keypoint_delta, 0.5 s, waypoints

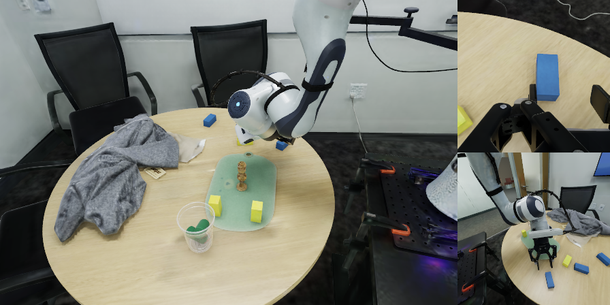R 168 586 776, 46 71 54, 78 -3 -62, 60. Camera 651, -2 64 77, 100 3 0

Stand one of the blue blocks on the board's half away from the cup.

R494510508502496501494501505
